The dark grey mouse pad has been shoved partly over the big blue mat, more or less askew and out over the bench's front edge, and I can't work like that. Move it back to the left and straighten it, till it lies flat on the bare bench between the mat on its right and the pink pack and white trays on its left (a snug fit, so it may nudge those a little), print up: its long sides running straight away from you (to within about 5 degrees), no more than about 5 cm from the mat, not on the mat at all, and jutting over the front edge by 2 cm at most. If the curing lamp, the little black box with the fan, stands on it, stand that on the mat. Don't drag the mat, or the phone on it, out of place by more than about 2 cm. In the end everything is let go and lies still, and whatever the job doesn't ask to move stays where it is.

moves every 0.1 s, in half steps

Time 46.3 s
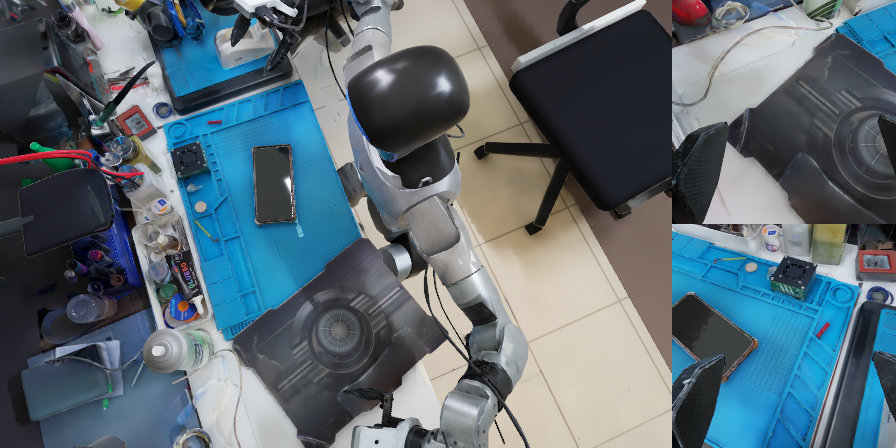C575 R463675375444559442431505572083e520670407 L503681225421560515513493599082e563671252

L490508498484498498500
L482516497467494496500
L475520499457494494500
L475520499454492492500
L477518499453492494500
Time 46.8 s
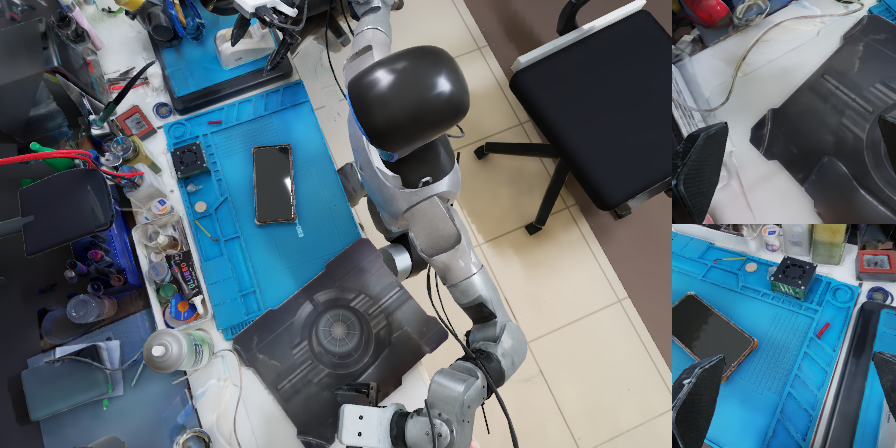C575 R463675375444559442431505572083e520670407 L500685224423564496509517598082e564675253

L481518499453492494500
L484518498453494494500
L486518499453494494500
L490518498452494496500
L492516499452492496500
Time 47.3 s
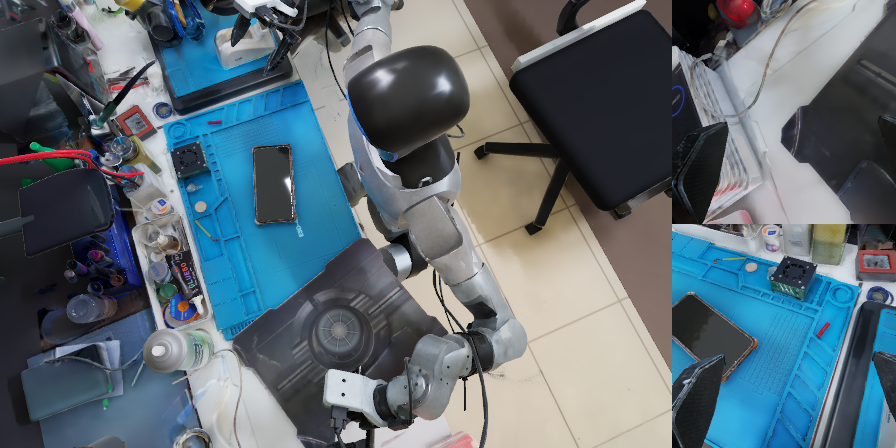C575 R463675375444559442431505572083e520670407 L496689224427561471506549587082e567680256

L496514500451494498500
L497512503451494498500
L501510503451496500500e527504519
L500508504449498499500e527500519
L504508506450500502500
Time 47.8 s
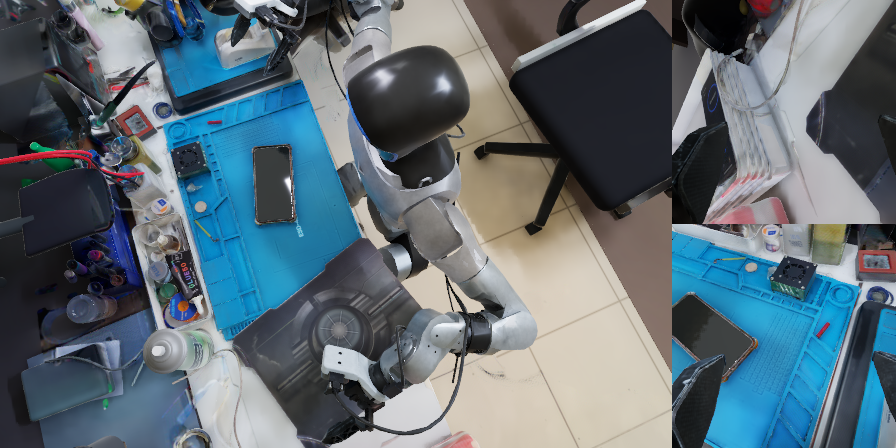C575 R463675375444559442431505572083e520670407 L497694225430549448505576565082e572681260

L506504507449500504500
L515502510449502504500
L518500514449504504500
L528496522449508504500
L533494530449510504500
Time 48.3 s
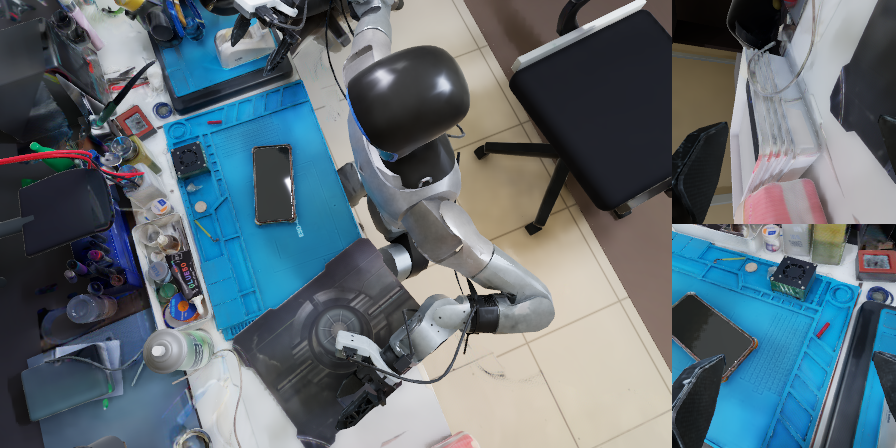C575 R463675375444559442431505572083e520670407 L504696226430528434505594534082e580680269

L546488542452512502500
L551482550454514503500
L538482541466512504500
L537484543474512505500
L548488547477510504500
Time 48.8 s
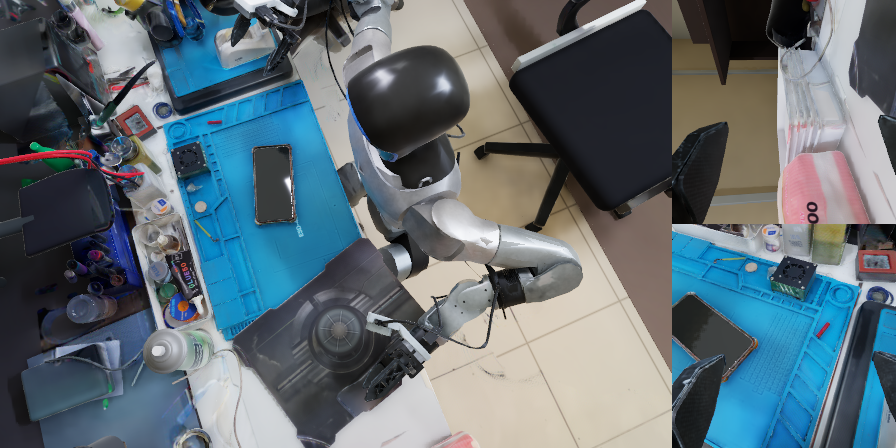C575 R463675375444559442431505572083e520670407 L515694234426509433505600507082e589672283

L561494552478510500500
L557492557483512500500
L558496560487510499500e505454573
L559498562489508500500e499458573
L538500545494508500500
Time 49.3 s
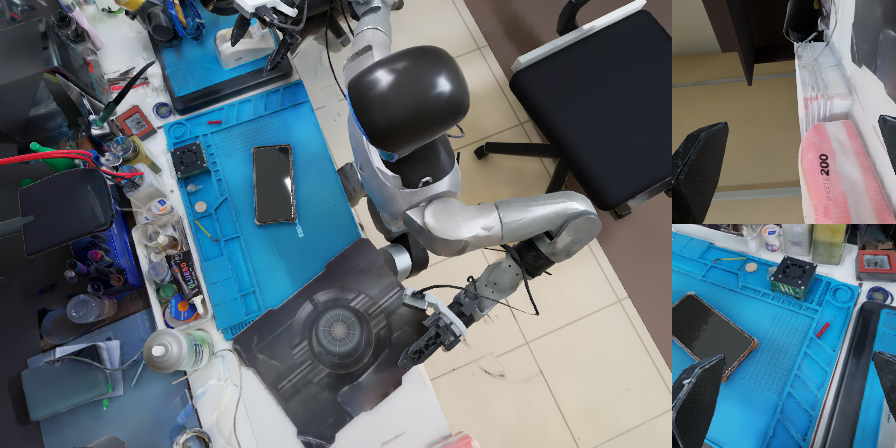C575 R463675375444559442431505572083e520670407 L529692244423501436506600494082e591661299

L537504547501508498500
L548506551503506499500
L563508559503504497500
L542508545
L542512545507504498500
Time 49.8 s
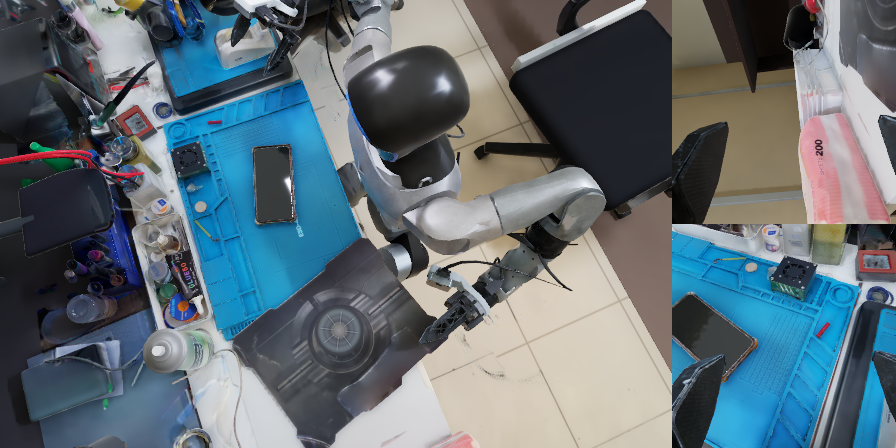C575 R463675375444559442431505572083e520670407 L538693254420501440507599492082e589654305

L548516551512504498500
L562522561515502495500
L544516546512500498500
L532534543514502497500
L527552545517502496500
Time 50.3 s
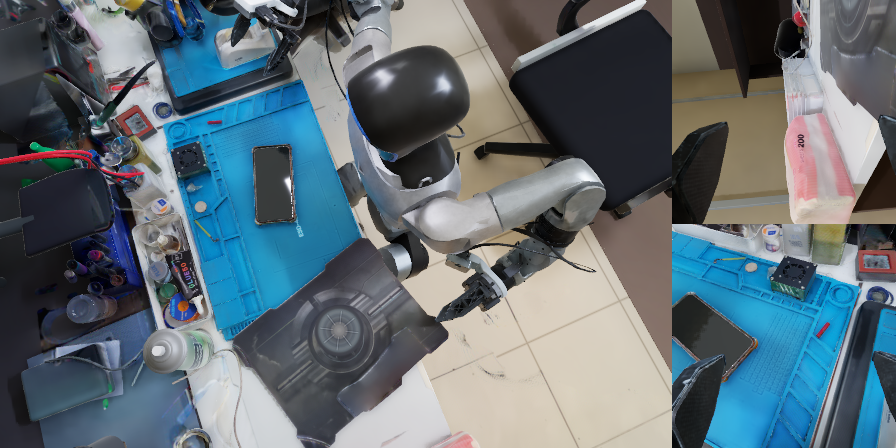C575 R463675375444559442431505572083e520670407 L547698263417506444508600498082e589652307

L528562550519502495500
L521544539515500495500
L507540526512500496500
L496538520510498497500
L493540517510498497500
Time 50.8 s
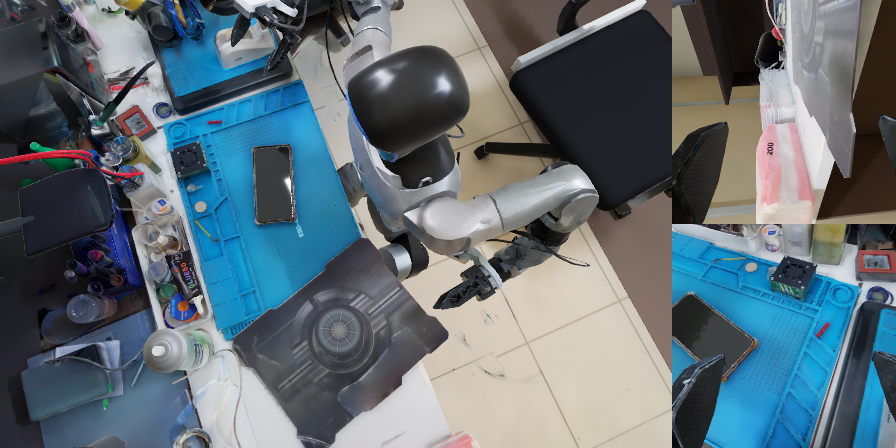C575 R463675375444559442431505572083e520670407 L547707269416510447509600505082e590658307

L496536516510498497500
L497530514510498497500
L499524513508496497500
L500520511508496497500
L500520511508496497500
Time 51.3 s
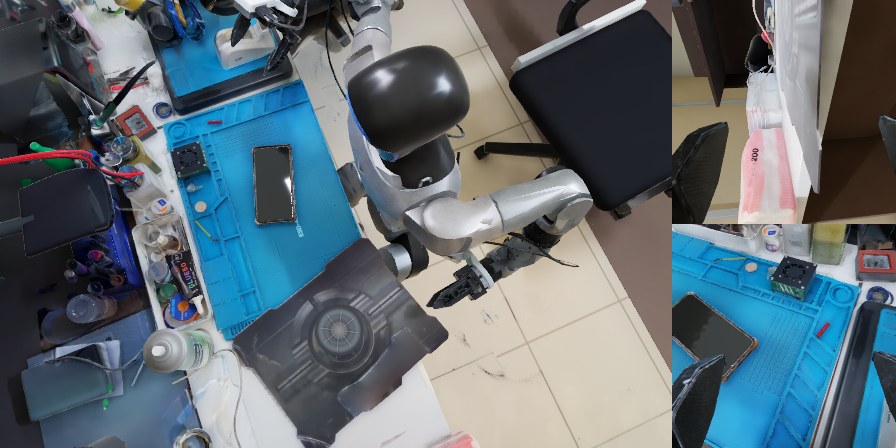C575 R463675375444559442431505572083e520670407 L545713269416512448509599508082e590663307

L499520513507498498500
L501520513505498498500
L504514512505498498500
L504508510505496498500
L505506509505496498500
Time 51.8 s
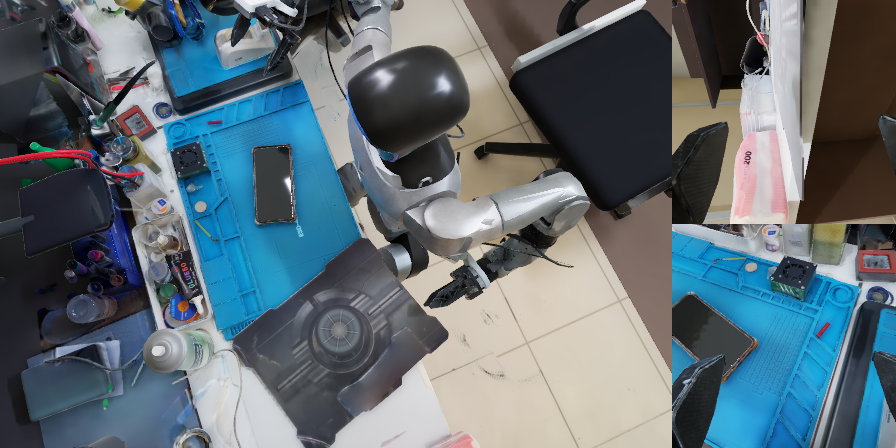C575 R463675375444559442431505572083e520670407 L545715270416512448509599508082e590665307

L505504509505498498500
L505504509
L505504509
L503502508
L502500505
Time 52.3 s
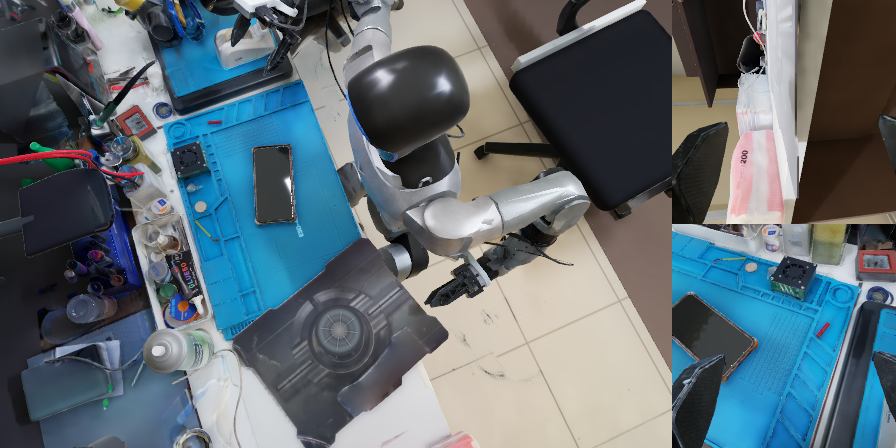C575 R463675375444559442431505572083e520670407 L545716271416514448510599510082e590665307

hold
hold
hold
L486498492496500505460
L475498486494500510460
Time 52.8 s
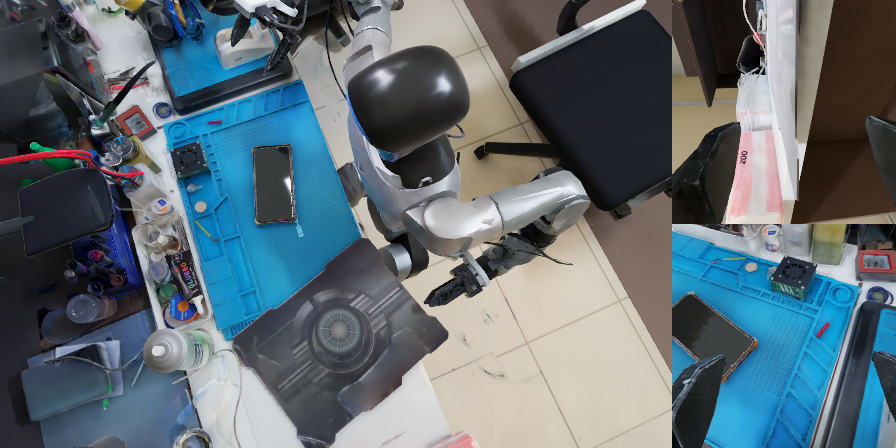C575 R463675375444559442431505572083e520670407 L544716270416512448508599510058e590665307

L471498482492500514460
L484498487494498509477
L488498487495498507489
L488498487495498507500
L484498485494498509500
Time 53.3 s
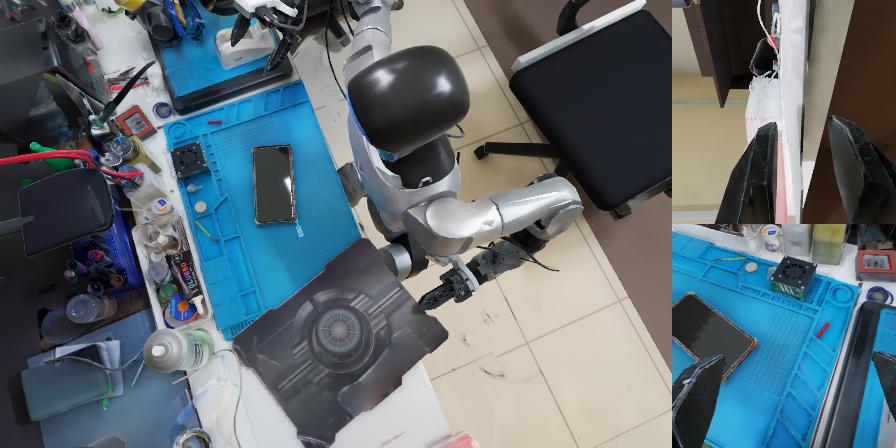C575 R463675375444559442431505572083e520670407 L540715268415505448502600506026e590670307

L486498486493498506500
L486498486493498506500
L486498486495498507500
L490496487496498505500
L497498490
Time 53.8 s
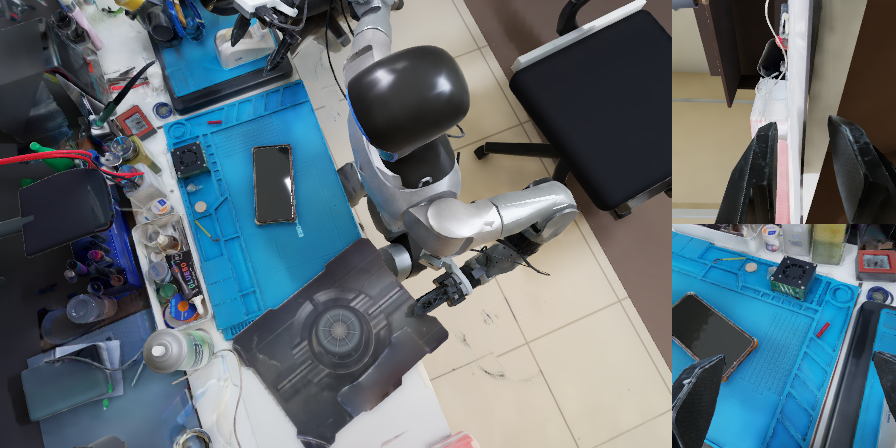C575 R463675375444559442431505572083e520670407 L537715267415500447498600504026e590673306

L498496493
L498496493
L498496493
L498496495
L500498496
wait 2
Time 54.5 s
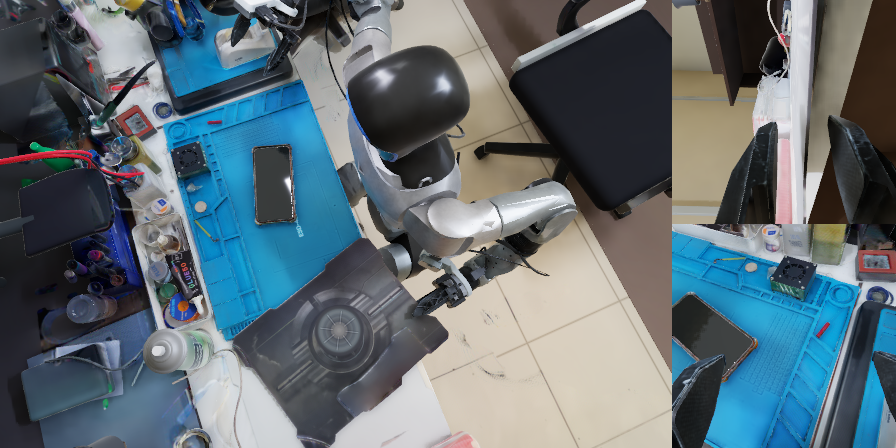C575 R463675375444559442431505572083e520670407 L537715266415499447497600503026e590673306

hold
L500500500500502500475
L500500500500502500475
L500500500500500500489
hold
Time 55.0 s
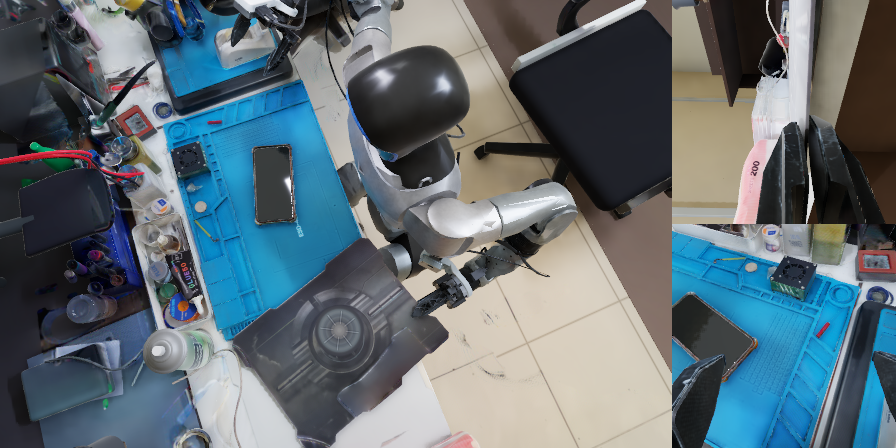C575 R463675375444559442431505572083e520670407 L537715266415500447498600503002e590673306

hold
hold
L500480496497502503499
L499462491493504506499
L498466462493510506499
L497478437496518505499
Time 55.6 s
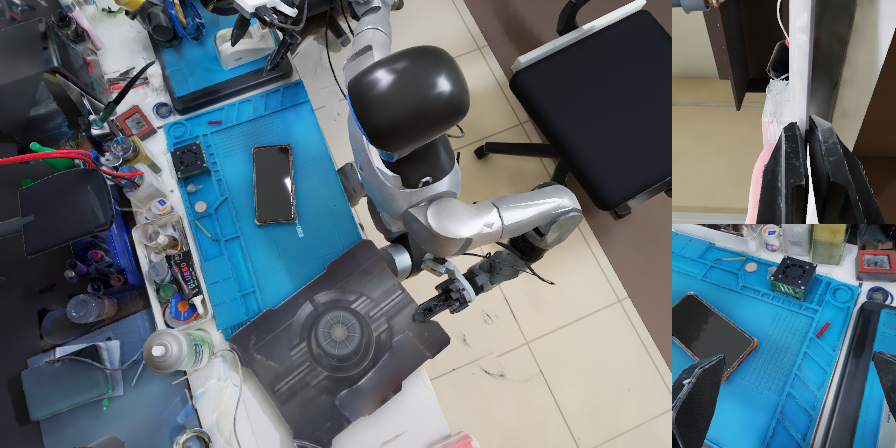C575 R463675375444559442431505572083e520670407 L537711262413497451497600500002e590671302

L499492444497514501499
L505496438497512501499
L505496429499514502499
L502496441499512502499
L504494437499510502499
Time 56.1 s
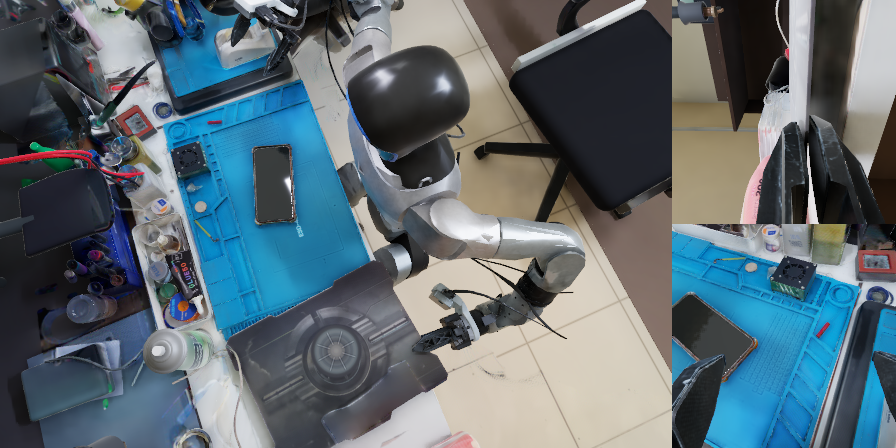C575 R463675375444559442431505572083e520670407 L536711250407498463497600501002e590673286

L502494436499512502499
L499494442497512501499
L503494449497506501499
L501494455499506502499
L498494456499508502499
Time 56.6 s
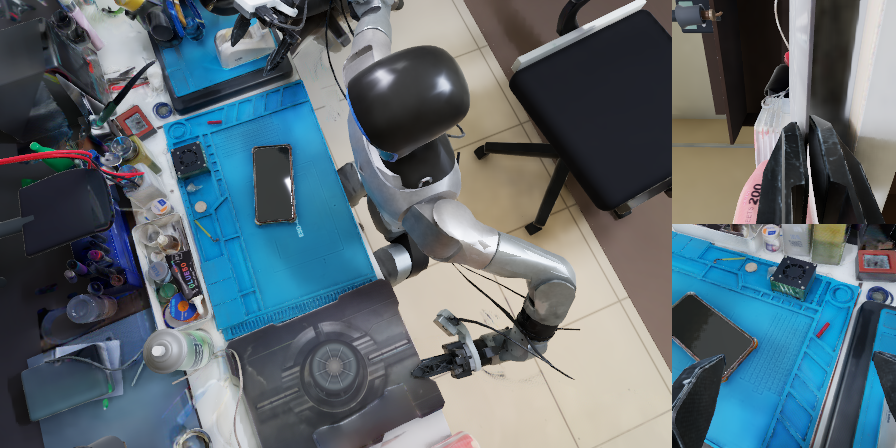C575 R463675375444559442431505572083e520670407 L535712240404498473497600501002e586674275

L500494461
L501496470500504500499
L502496479
L500500483500504496499
L500504483499504491499e494506493
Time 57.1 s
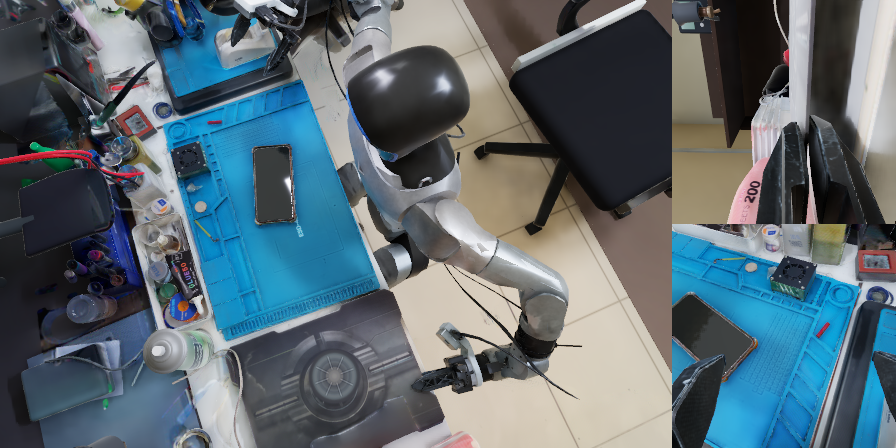C575 R463675375444559442431505572083e520670407 L535712235403499477499600502002e583675270

L497506481501504487499e493504491
L497504480501504487499
L498504484500502489499
L501502487498500495499
L501500492
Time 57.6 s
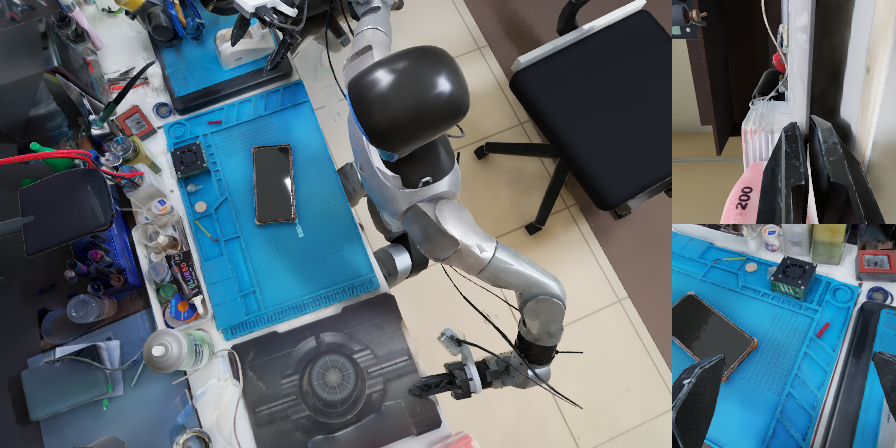C575 R463675375444559442431505572083e520670407 L534713233402505479504600503002e582675269

L501500492
L501500492
L500500494
L500500494
hold
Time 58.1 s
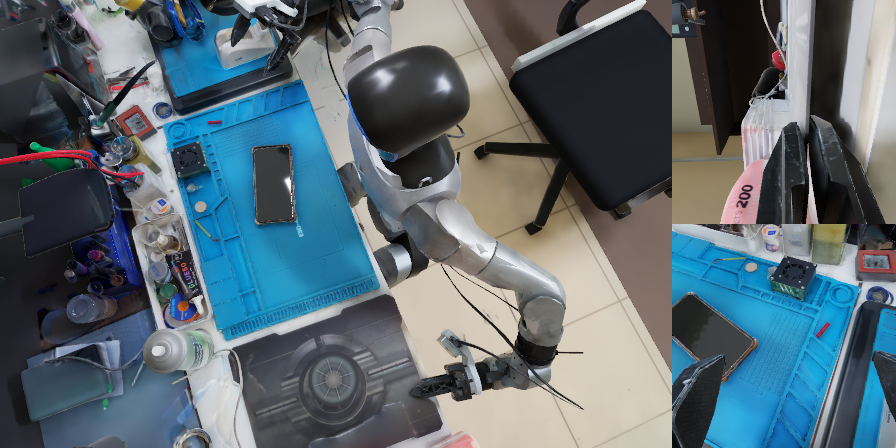C575 R463675375444559442431505572083e520670407 L534713233402505479505600503002e582675269

hold
hold
hold
L501500498502500484516
L501500498505500470516
L500498500508500462511
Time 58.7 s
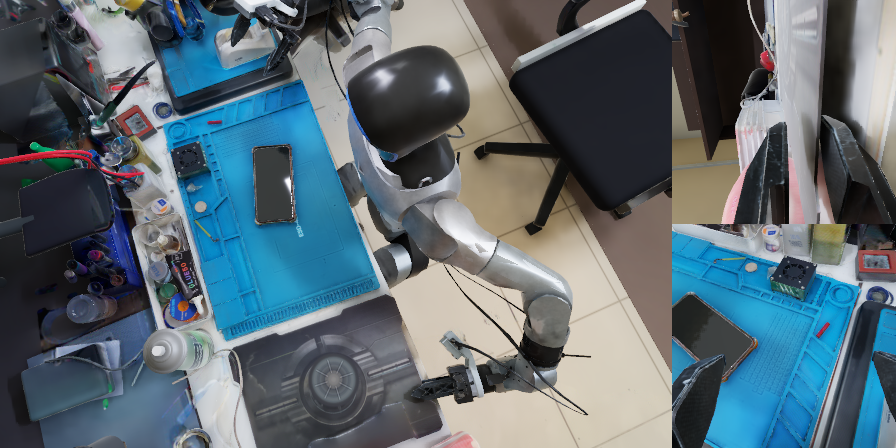C575 R463675375444559442431505572083e520670407 L535712232404517480517598504016e583671269

L499500502509498461500
L509496504508498469500
L515490506506498481500
L533490509503498493500
L542492512
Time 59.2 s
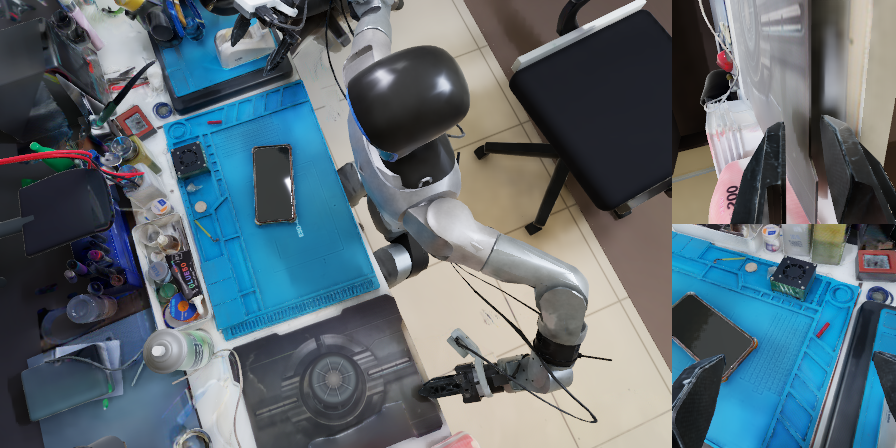C575 R463675375444559442431505572083e520670407 L540713233410538480537593508017e583661270

L546496514
L539500511
L538482513
L541460516
L530466512
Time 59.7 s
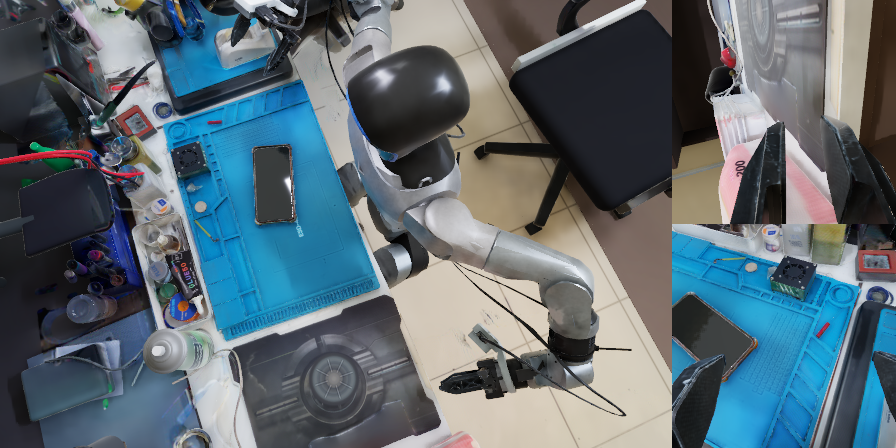C575 R463675375444559442431505572083e520670407 L548708235410539480538592508017e584658271

L512482507
L503496503
L505500504
L505502504
L505502504
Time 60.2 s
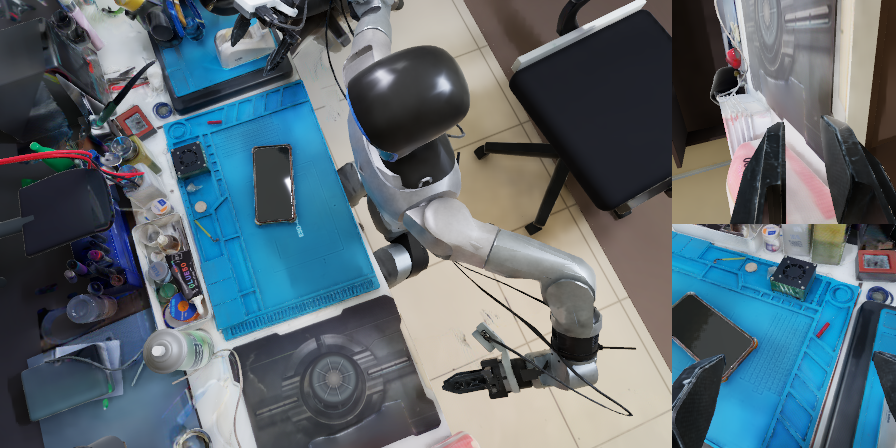C575 R463675375444559442431505572083e520670407 L548707236409538480537593508017e584657272

L505502504
L503502503
hold
L524474510502500501540
L546448518500500500540
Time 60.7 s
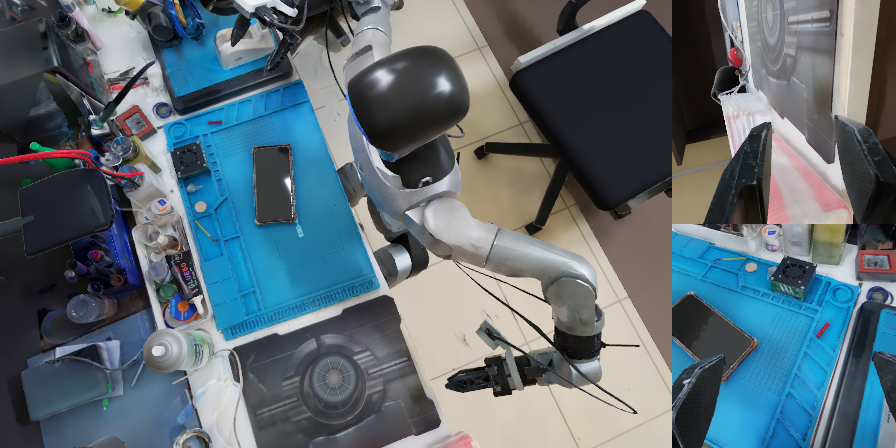C575 R463675375444559442431505572083e520670407 L551704237409537480536593510042e584656272

L538458513499500497540
L514478503497502501531
L499494497497502501519
L501498496498500499506
hold
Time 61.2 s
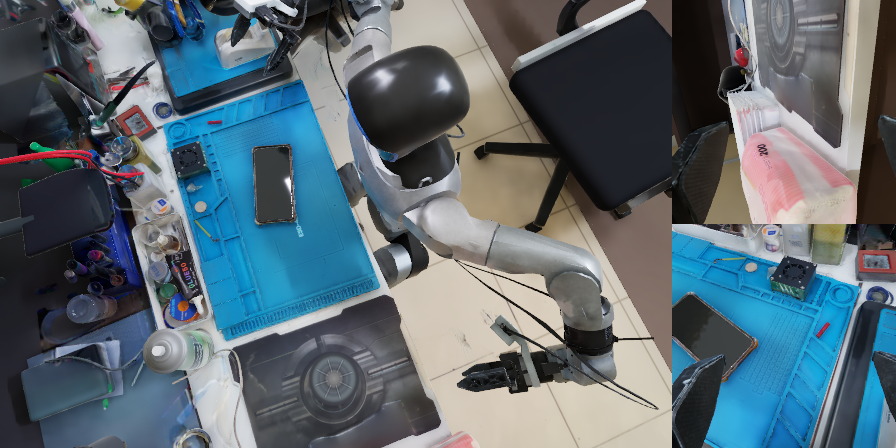C575 R463675375444559442431505572083e520670407 L554700238409537481536593509082e584652274

hold
hold
hold
hold
hold
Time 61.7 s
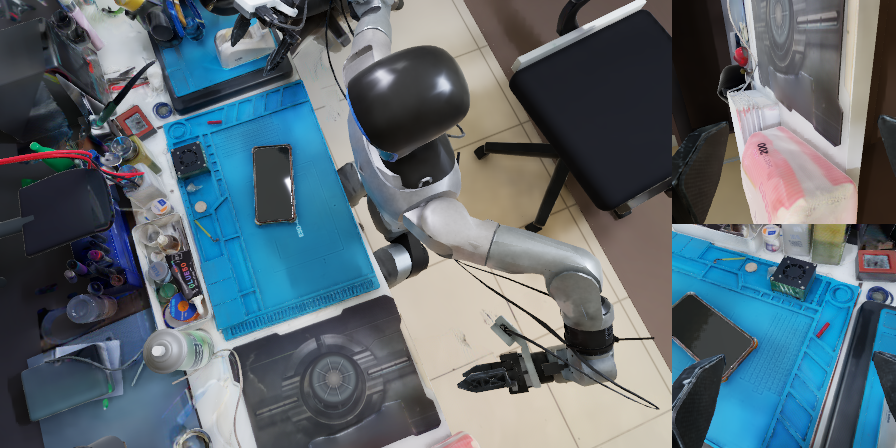C575 R463675375444559442431505572083e520670407 L554700238409538480537593508082e584652274

hold
hold
hold
hold
hold
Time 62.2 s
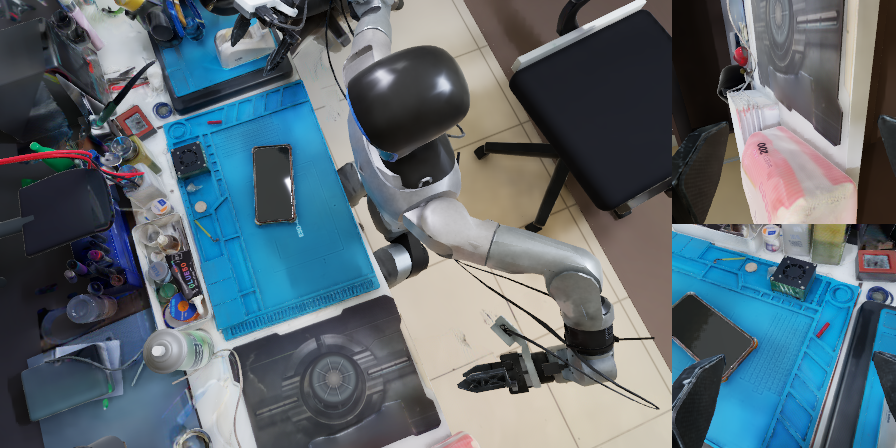C575 R463675375444559442431505572083e520670407 L554700238409538480537593508082e584652274

done
